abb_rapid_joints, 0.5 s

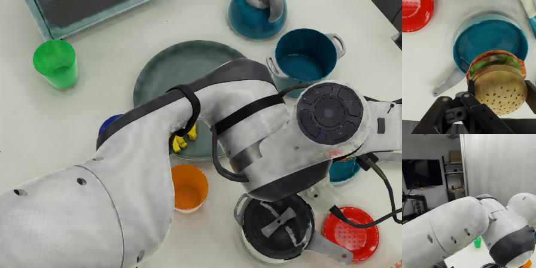R joints -24 69 24 -57 -18 145 -15, 861 -132 95, 40 8 -91, -16 99 2, 61. Camera 485 -282 918, 20 32 -93, 85 -53 0
MoveAbsJ [-24.0,68.9,23.6,-56.8,-17.9,145.1,-15.2], vmax, fine, tool0;
g_MoveTo 61.0;

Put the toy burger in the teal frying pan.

MoveAbsJ [-23.8,68.4,22.7,-57.2,-18.0,145.1,-14.8], vmax, fine, tool0;
g_MoveTo 21.3;
